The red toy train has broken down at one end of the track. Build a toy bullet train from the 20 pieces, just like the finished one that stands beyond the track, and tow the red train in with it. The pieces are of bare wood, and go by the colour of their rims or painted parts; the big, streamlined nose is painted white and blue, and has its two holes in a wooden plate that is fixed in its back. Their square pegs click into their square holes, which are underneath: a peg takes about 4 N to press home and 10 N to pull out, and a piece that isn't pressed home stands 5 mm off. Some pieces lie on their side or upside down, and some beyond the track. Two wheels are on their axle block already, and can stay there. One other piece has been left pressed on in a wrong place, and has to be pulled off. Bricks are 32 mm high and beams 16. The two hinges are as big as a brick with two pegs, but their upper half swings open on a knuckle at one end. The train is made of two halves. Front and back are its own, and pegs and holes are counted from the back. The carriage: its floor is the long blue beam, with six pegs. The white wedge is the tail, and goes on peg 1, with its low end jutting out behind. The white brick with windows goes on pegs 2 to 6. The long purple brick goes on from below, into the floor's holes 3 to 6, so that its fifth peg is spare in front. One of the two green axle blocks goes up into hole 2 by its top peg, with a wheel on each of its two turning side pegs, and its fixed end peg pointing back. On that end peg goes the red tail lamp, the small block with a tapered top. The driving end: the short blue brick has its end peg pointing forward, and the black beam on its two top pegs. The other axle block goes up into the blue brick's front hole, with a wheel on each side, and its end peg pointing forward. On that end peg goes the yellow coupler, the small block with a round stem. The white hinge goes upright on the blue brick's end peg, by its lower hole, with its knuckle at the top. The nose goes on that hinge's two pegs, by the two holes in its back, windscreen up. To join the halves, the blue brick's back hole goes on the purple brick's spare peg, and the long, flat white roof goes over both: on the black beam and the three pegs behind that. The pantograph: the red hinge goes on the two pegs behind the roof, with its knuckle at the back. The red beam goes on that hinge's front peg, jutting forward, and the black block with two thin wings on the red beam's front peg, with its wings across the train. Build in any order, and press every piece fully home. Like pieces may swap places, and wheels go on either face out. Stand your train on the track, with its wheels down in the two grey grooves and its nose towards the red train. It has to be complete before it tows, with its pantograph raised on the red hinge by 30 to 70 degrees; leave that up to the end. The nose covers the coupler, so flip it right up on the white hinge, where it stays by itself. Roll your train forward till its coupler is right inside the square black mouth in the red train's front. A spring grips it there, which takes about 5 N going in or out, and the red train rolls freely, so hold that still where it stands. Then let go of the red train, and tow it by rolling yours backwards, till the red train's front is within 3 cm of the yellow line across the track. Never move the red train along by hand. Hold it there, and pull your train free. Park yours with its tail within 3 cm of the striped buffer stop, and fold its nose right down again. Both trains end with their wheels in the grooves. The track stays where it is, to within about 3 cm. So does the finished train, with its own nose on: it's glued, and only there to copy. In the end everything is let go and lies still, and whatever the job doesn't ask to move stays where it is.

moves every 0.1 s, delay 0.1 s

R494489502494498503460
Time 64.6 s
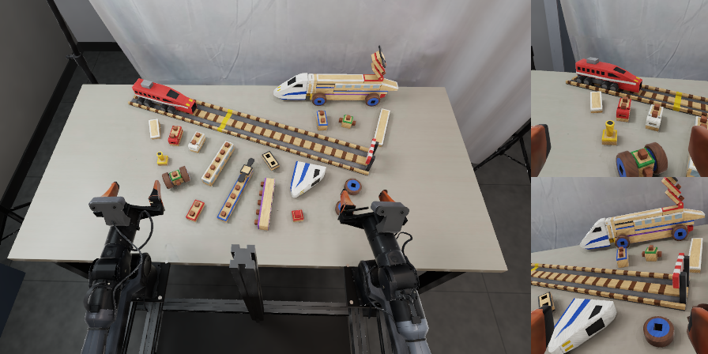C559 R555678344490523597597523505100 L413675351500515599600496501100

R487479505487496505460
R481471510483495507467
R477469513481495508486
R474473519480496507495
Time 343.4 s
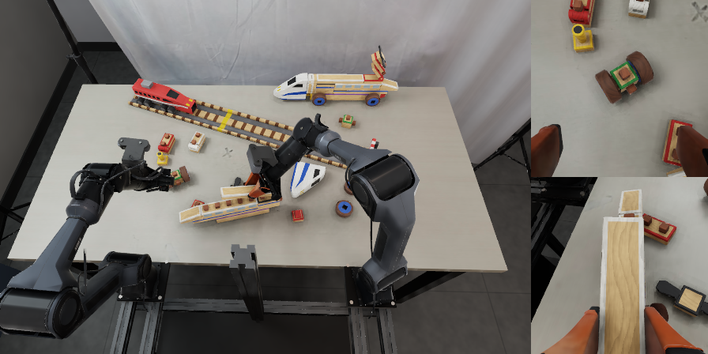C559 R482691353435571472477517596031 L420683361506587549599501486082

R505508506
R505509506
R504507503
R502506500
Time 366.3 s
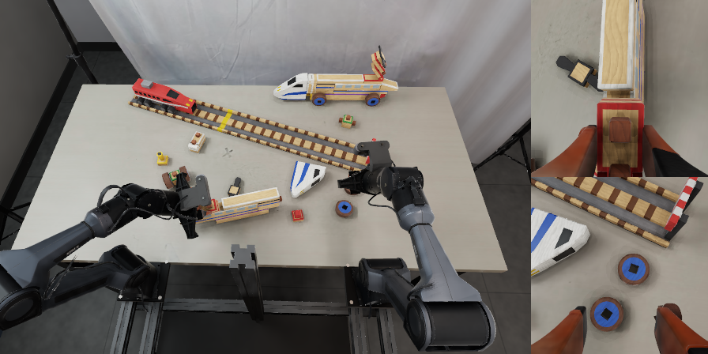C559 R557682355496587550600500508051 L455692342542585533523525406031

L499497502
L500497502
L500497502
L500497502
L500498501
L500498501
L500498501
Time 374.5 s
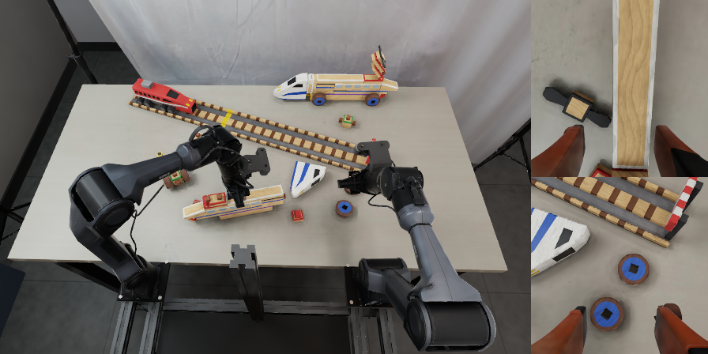C559 R557682355496587550600500508051 L477693354506600504519503402050

L495511493497501505500
L496511494497500504500
L496511494497500504500
L496510494497500504500
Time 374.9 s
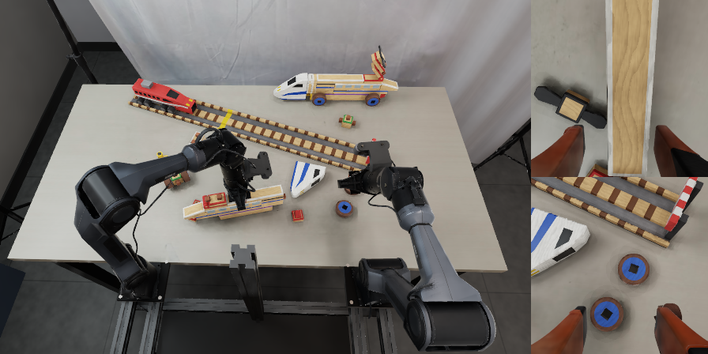C559 R557682355496587550600500508051 L477697353502600503519502402050

L496506494498501503500
L496504495
L496502496
L497502496
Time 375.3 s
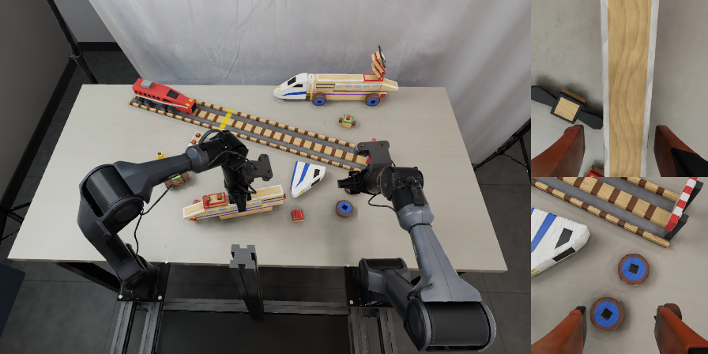C559 R557682355496587550600500508051 L477698353500600502519502402050

L497502496
L497502496
L497502496
L498501497
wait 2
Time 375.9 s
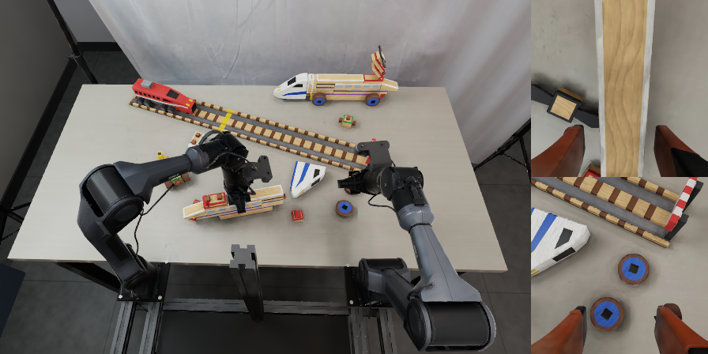C559 R557682355496587550600500508051 L476699352499600501518501402050

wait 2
L500507500
L500514500
L499518500
L501517501
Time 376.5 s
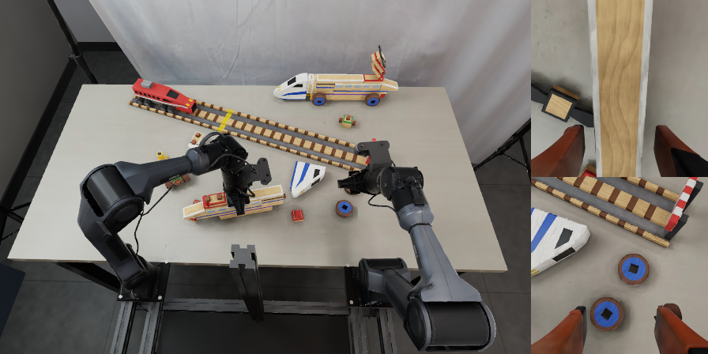C559 R557682355496587550600500508051 L475701352498600500518501402050

L502515502
L502511502
L502509502
L502509501
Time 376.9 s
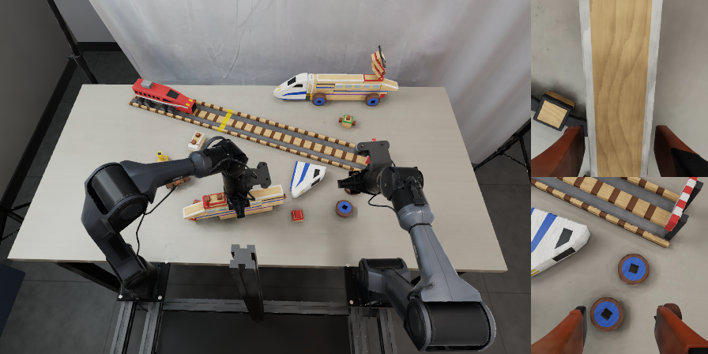C559 R557682355496587550600500508051 L475706352498600501519501402050

L502510501
L502510501
L501507502
L501504502
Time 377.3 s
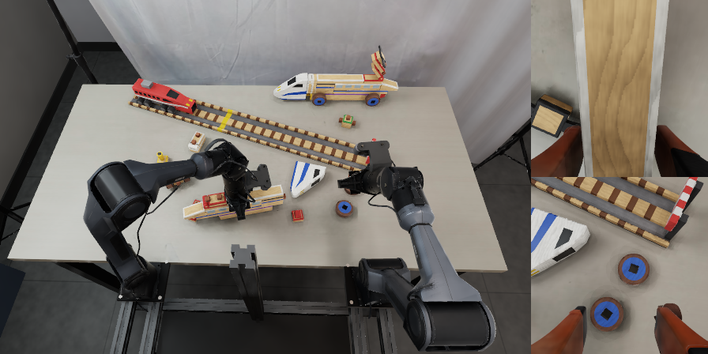C559 R557682355496587550600500508051 L475708352498600501519501402050

L501503502500500499467
L501502501500500499467
L501502502500500500480
L501502501500499500486
